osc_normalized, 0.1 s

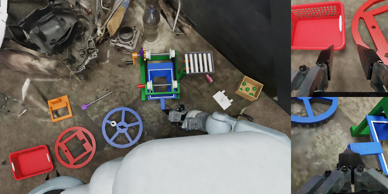R 272 -55 106, 37 60 -71, 92 -15 35, 0. L 32 472 95, 64 34 -69, 28 -94 -20, 36. Camera 104 48 1194, 22 -2 -98, -9 -100 0

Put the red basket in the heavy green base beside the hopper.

[0.010, -0.001, 0.003, 0.000, 0.000, 0.000, 1.00, 0.000, 0.000, 0.000, 0.000, 0.000, 0.000, 0.30]
